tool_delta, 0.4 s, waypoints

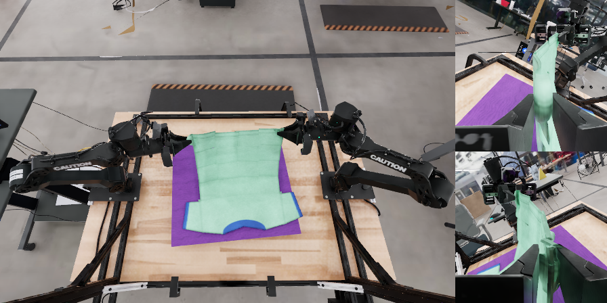R 181 647 373, -99 10 7, 11 41 90, 12. L -143 652 343, 96 12 24, 27 -41 -87, 12. Camera 928, -1 91 42, 100 1 0

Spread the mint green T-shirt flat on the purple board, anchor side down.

R489524505494499506488 L488476506505499494488
